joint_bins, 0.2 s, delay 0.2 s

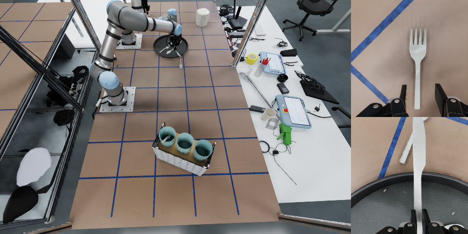R joints 133 -47 75 -113 -101 -247, 471 176 57, 7 -19 -98, -94 -35 0, 11. L joints -2 -106 -121 -43 90 40, 150 854 50, 0 0 -100, 74 -67 0, 40. Camera 427 -1104 1022, 2 48 -88, 100 -4 0

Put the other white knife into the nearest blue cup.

114 122 133 122 119 148 0 128 128 128 128 128 128 115
